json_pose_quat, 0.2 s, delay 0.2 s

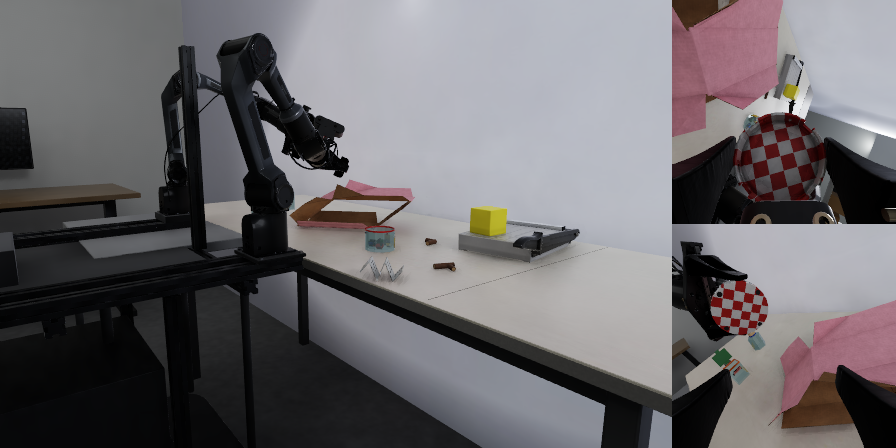R 276 -101 211, 63 76 -17, 65 -64 -41, 99. L 333 29 265, 30 -85 -44, 31 -35 88, 81. Camera -471 -1174 271, 58 79 -18, 80 -60 -1
{"right": {"position": [0.276, -0.101, 0.211], "rotation": [0.389, -0.747, -0.171, -0.512], "gripper": 0.099}, "left": {"position": [0.333, 0.029, 0.265], "rotation": [0.526, 0.821, 0.217, 0.042], "gripper": 0.081}}

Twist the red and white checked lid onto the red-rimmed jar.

{"right": {"position": [0.272, -0.078, 0.225], "rotation": [0.463, -0.712, -0.202, -0.488], "gripper": 0.100}, "left": {"position": [0.315, 0.006, 0.242], "rotation": [0.556, 0.794, 0.239, -0.051], "gripper": 0.070}}
